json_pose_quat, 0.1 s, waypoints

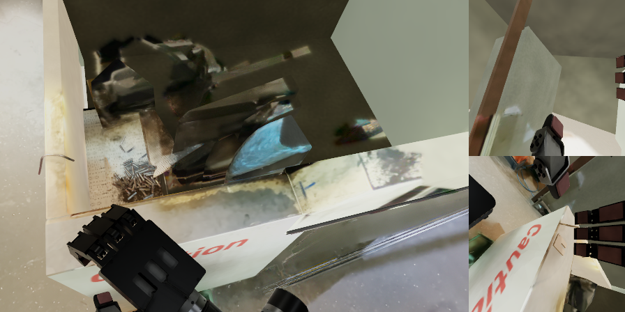R 426 6 48, -1 100 -10, 98 -1 -20, 61, tips -27 90 163, -20 153 179, -24 175 155, -26 195 128. L 355 488 87, 79 1 -61, -61 -2 -79, 122, tips -34 -91 164, 70 -223 214, 64 -250 188, 61 -267 155. Camera 289 -115 700, 44 -25 -86, -26 -95 14
{"right": {"position": [0.426, 0.006, 0.048], "rotation": [0.524, -0.572, -0.471, -0.420], "gripper": 0.061, "thumb": [-0.027, 0.090, 0.163], "index": [-0.020, 0.153, 0.179], "middle": [-0.024, 0.175, 0.155], "ring": [-0.026, 0.195, 0.128]}, "left": {"position": [0.355, 0.488, 0.087], "rotation": [0.310, -0.642, 0.627, -0.314], "gripper": 0.122, "thumb": [-0.034, -0.091, 0.164], "index": [0.070, -0.223, 0.214], "middle": [0.064, -0.250, 0.188], "ring": [0.061, -0.267, 0.155]}}

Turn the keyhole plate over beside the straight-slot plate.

{"right": {"position": [0.429, 0.010, 0.079], "rotation": [0.523, -0.572, -0.471, -0.420], "gripper": 0.072, "thumb": [-0.028, 0.090, 0.163], "index": [-0.011, 0.165, 0.189], "middle": [-0.016, 0.189, 0.166], "ring": [-0.015, 0.209, 0.138]}, "left": {"index": [0.069, -0.223, 0.214]}}
